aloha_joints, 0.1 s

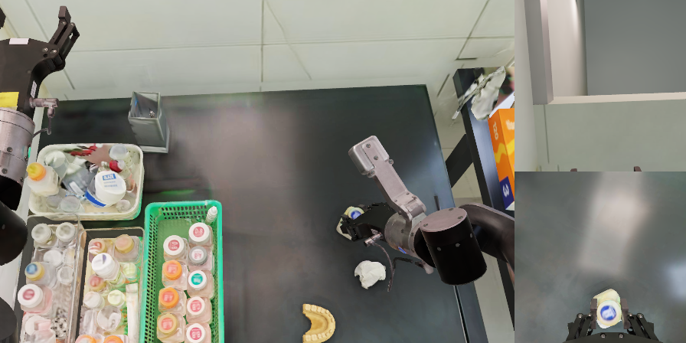R joints 41 55 -73 -106 78 35 -26, 436 -147 68, 49 29 -82, 51 -86 0, 28. L joints -6 21 -6 -125 -27 40 10, 539 287 431, 100 0 2, 0 -100 0, 71. Camera 111 23 897, 44 0 -90, 0 -100 0
[-0.108, 0.362, -0.098, -2.186, -0.465, 0.692, 0.178, 1.00, 0.716, 0.956, -1.280, -1.847, 1.369, 0.611, -0.447, 0.39]

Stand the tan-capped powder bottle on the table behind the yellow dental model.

[-0.108, 0.362, -0.098, -2.186, -0.465, 0.692, 0.178, 1.00, 0.716, 0.955, -1.280, -1.847, 1.369, 0.610, -0.447, 0.58]
